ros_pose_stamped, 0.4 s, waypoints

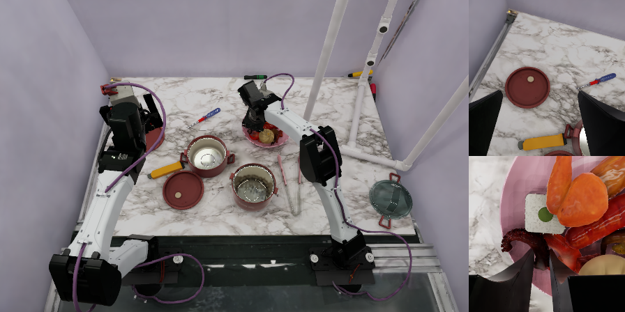R 486 -35 35, 48 -1 -88, -32 -93 -17, 19. L 362 318 286, 93 24 -27, 27 -96 9, 86. Camera -169 51 972, 49 -2 -87, -1 -100 1
right_pose: {position: {x: 0.4865, y: -0.0353, z: 0.0355}, orientation: {x: -0.952, y: 0.178, z: -0.246, w: 0.043}}
right_gripper: {position: 0.0185}
left_pose: {position: {x: 0.3621, y: 0.3183, z: 0.2864}, orientation: {x: -0.786, y: -0.136, z: -0.601, w: 0.048}}
left_gripper: {position: 0.0862}

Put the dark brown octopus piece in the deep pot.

right_pose: {position: {x: 0.4840, y: -0.0337, z: 0.0741}, orientation: {x: -0.947, y: 0.174, z: -0.264, w: 0.062}}
right_gripper: {position: 0.0111}
left_pose: {position: {x: 0.3622, y: 0.3184, z: 0.2867}, orientation: {x: -0.786, y: -0.136, z: -0.602, w: 0.048}}
